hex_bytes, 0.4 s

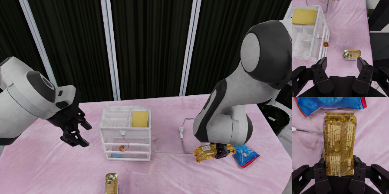R 292 835 544, 0 100 0, 25 0 -97, 48. L -208 601 456, 45 89 3, 7 0 -100, 62. Camera 940, -1 68 73, 100 1 0

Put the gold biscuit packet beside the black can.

5848507317FF80557F6FC800800800800800800451
